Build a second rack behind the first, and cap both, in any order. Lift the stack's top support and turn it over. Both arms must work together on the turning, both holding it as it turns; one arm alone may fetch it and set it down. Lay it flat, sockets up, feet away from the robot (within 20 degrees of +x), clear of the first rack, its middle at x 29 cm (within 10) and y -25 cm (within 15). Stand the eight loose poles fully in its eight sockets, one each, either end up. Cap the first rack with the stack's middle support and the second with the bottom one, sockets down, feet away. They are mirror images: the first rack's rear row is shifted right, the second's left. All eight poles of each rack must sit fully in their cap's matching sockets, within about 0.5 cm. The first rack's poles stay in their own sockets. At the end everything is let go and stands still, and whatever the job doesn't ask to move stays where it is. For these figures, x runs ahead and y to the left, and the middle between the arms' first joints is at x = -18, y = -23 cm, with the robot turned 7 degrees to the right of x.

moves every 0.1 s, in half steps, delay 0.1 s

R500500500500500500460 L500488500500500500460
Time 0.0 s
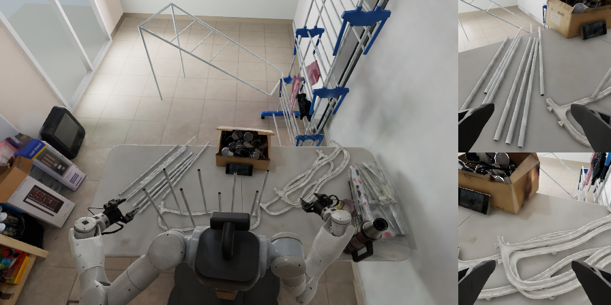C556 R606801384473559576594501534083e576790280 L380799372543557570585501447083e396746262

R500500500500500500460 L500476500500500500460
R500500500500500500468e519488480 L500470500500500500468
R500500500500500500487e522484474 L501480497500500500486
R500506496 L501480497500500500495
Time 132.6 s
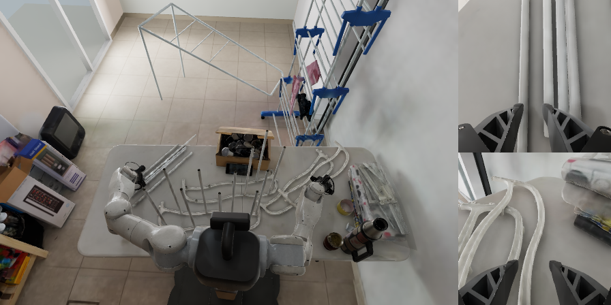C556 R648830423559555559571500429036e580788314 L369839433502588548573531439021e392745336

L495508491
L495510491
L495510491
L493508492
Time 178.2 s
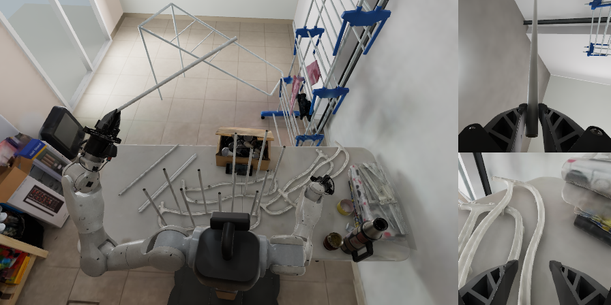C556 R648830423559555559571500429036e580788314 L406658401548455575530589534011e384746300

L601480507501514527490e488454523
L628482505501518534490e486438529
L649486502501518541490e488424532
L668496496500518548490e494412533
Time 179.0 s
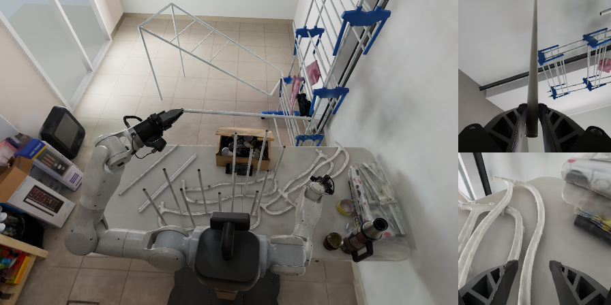C556 R648830423559555559571500429036e580788314 L466659400581497559480593531011e383714311

L642586474499512567490e542380508
L618604476499508570490e552384502
L594610479500506569490e562390495
L567614485501502566490e571396487
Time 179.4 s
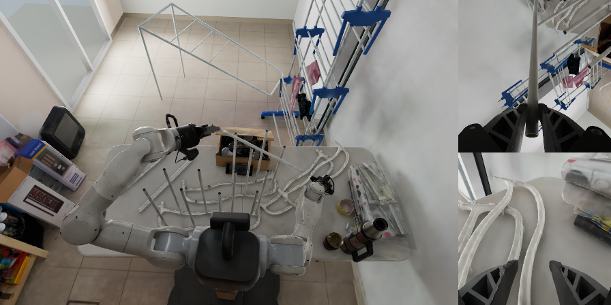C556 R648830423559555559571500429036e580788314 L494678395576538552440573534011e392689312

L540614489500498564490e576406480
L518608492501496562490e579418478
L499596498502494559490e580430475
L484582500500494553490e577442474
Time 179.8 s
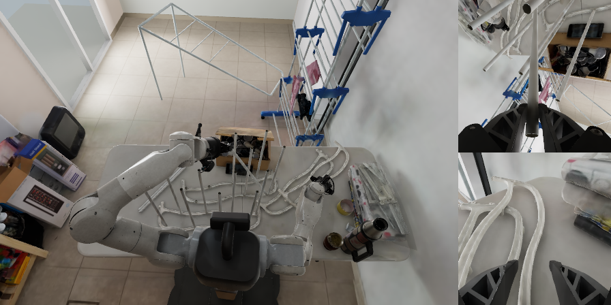C556 R648830423559555559571500429036e580788314 L502702393550568553414538534012e408670309

L474568503501492546490e572454473
L468554504502492540490e562464476
L470540503502494531490e551474480
L477526504501494522490e538484485
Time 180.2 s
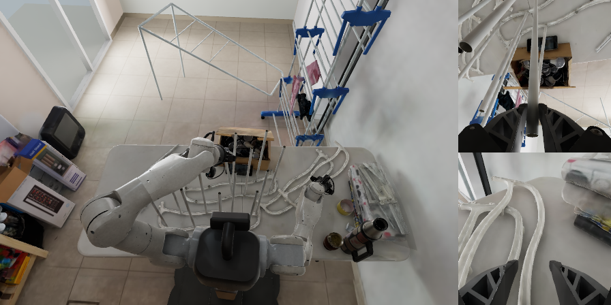C556 R648830423559555559571500429036e580788314 L497715393524580555405508530012e422661304

L485514502501496513490e523490492
L494506501e509496495
hold
hold
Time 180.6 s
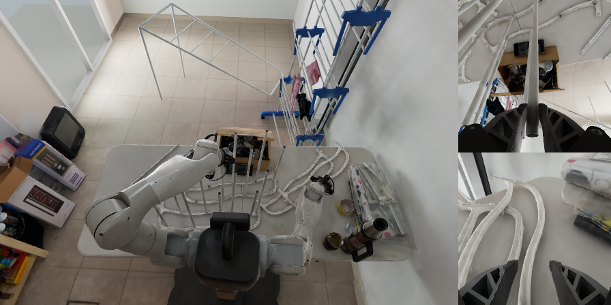C556 R648830423559555559571500429036e580788314 L495718393516582556404500528012e426659303

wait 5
L496502505
L494504510
L494506513
L494504510
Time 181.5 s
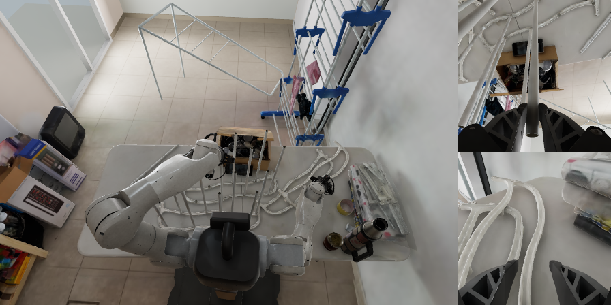C556 R648830423559555559571500429036e580788314 L494719395516582556404500528012e426659303

L496502509
L496502509
L496504509
L496504509
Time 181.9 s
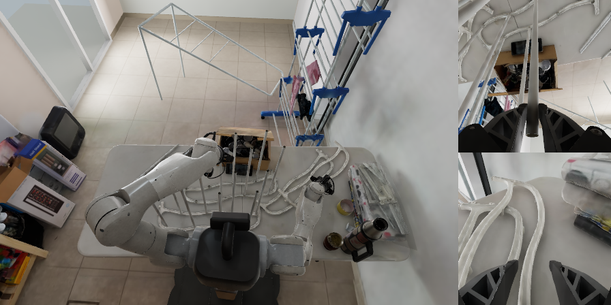C556 R648830423559555559571500429036e580788314 L493719396516582556404500527012e426659305

L496504509
L498502508
L498502508
L496502509
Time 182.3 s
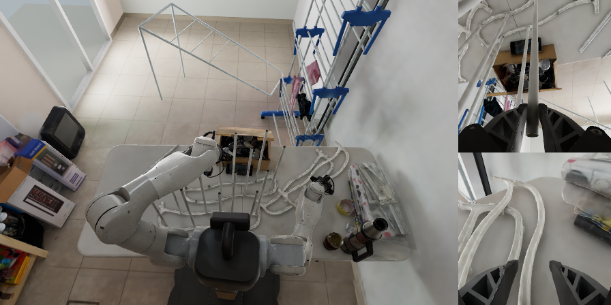C556 R648830423559555559571500429036e580788314 L492720398516582556404500528012e426659306

L495504507
L496504509
L496504509
L497502506
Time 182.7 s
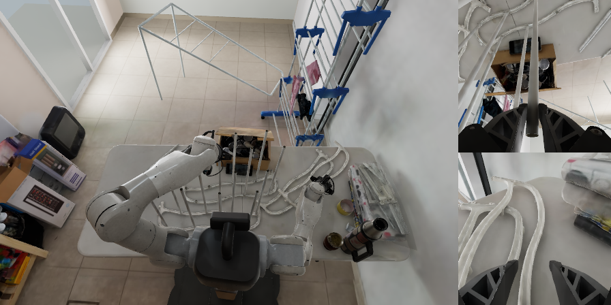C556 R648830423559555559571500429036e580788314 L492721399516582556404500528012e425659307

L498500504
hold
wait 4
L503504501
L504506500
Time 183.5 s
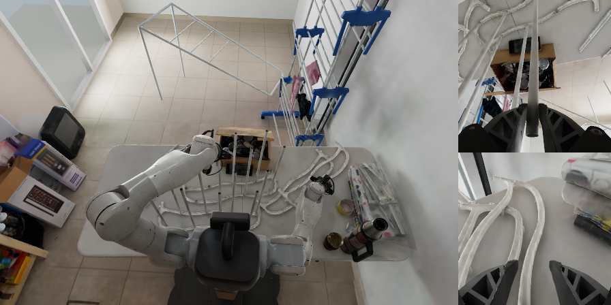C556 R648830423559555559571500429036e580788314 L491721400516582556404500527012e425660308

L502508499
L502512499
L502512499
L501510497
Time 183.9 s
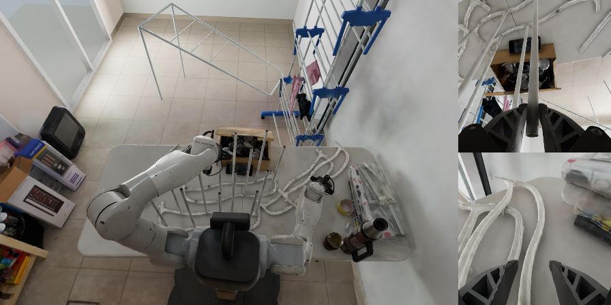C556 R648830423559555559571500429036e580788314 L492722400516581556404500527012e425660308

L501508497
L502510499
L500512500
L500510500
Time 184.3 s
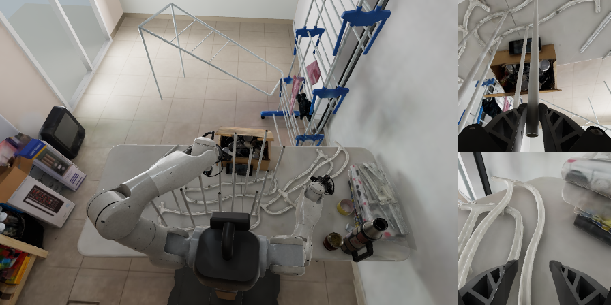C556 R648830423559555559571500429036e580788314 L492724400516581556404500527011e425660309

L499508498
L499510498
L499512498
L500510500
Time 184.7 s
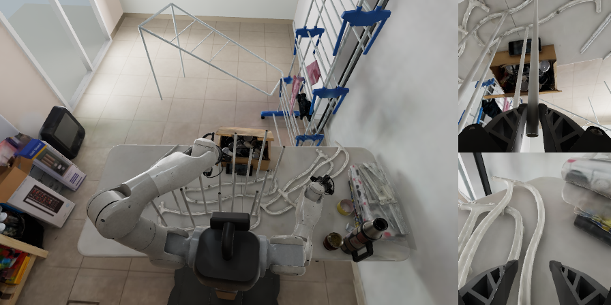C556 R648830423559555559571500429036e580788314 L492725400516581556404500527011e425660309

L500500500
L500500500
hold
hold
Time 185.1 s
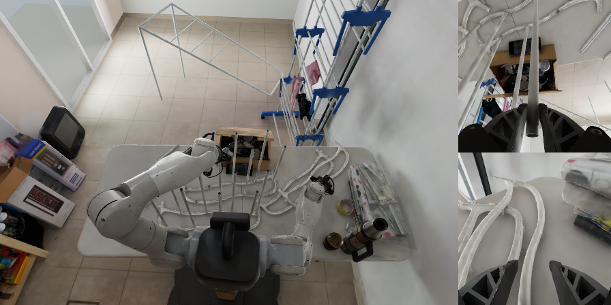C556 R648830423559555559571500429036e580788314 L492725401516581556404500528011e425660309

hold
hold
hold
hold
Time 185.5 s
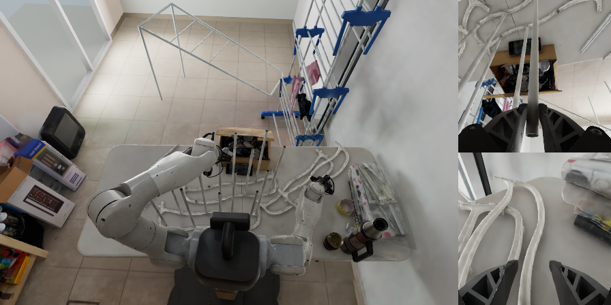C556 R648830423559555559571500429036e580788314 L492725401516581556404500528011e425660309

hold
hold
hold
hold
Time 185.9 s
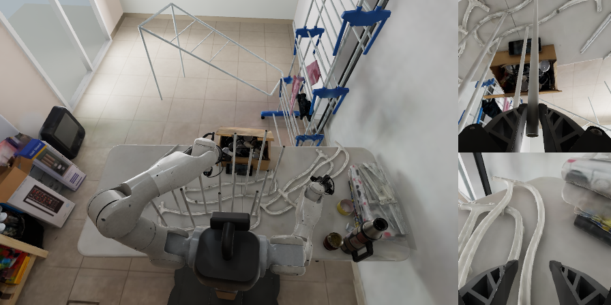C556 R648830423559555559571500429036e580788314 L492725401516581556404500527011e425660309

hold
L500500500502500499514
L500500500502500499511
L500500500502500499508
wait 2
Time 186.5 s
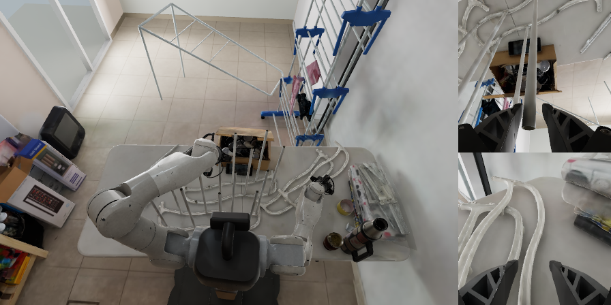C556 R648830423559555559571500429036e580788314 L492726401516581556404500527021e425660309

hold
L500484500
L500470500
L500436496
